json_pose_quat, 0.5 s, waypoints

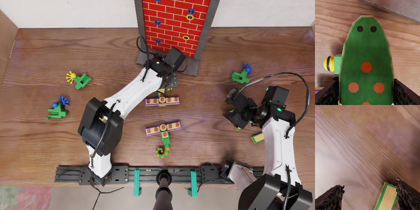R 246 -265 122, 43 34 -84, 72 -69 8, 54. L 375 -3 116, 35 -6 -94, 6 -99 9, 49. Camera 0 21 873, 34 1 -94, 0 -100 -1
{"right": {"position": [0.246, -0.265, 0.122], "rotation": [0.073, -0.878, -0.385, -0.275], "gripper": 0.054}, "left": {"position": [0.375, -0.003, 0.116], "rotation": [0.039, 0.983, 0.035, 0.175], "gripper": 0.049}}

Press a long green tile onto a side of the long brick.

{"right": {"position": [0.243, -0.312, 0.108], "rotation": [0.023, -0.957, -0.262, -0.119], "gripper": 0.053}, "left": {"position": [0.375, 0.010, 0.089], "rotation": [-0.003, 0.984, 0.029, 0.175], "gripper": 0.039}}
